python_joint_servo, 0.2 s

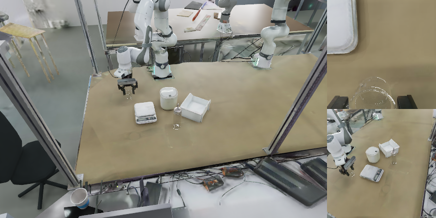R joints -14 4 -28 -142 4 147 -43, 355 -318 99, 1 0 -100, -1 -100 0, 52. Camera 1590 -277 1051, -72 13 -68, 18 98 0
arm.servo_j([-0.241, 0.066, -0.487, -2.486, 0.072, 2.557, -0.753])
arm.gripper.move(0.052)

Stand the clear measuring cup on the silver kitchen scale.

arm.servo_j([-0.169, 0.063, -0.435, -2.425, 0.042, 2.491, -0.604])
arm.gripper.move(0.012)
